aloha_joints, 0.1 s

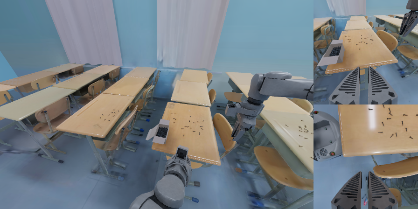R joints 42 -74 -102 -99 9 -44 75, 498 -419 114, 1 0 -100, 94 -33 0, 22. L joints 78 -2 48 -143 17 69 13, 387 -103 94, 73 -32 -61, -40 -91 0, 27. Base. Head 0 33. Camera 47 26 633, 84 0 -55, 0 -100 0
[1.361, -0.039, 0.836, -2.499, 0.299, 1.205, 0.222, 0.23, 0.729, -1.285, -1.779, -1.735, 0.157, -0.769, 1.314, 0.18, 0.000, 0.000, 0.000, 0.000, 0.574]

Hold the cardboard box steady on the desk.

[1.360, -0.039, 0.836, -2.499, 0.299, 1.205, 0.222, 0.23, 0.729, -1.285, -1.779, -1.735, 0.157, -0.769, 1.314, 0.18, 0.010, 0.000, 0.010, 0.000, 0.574]
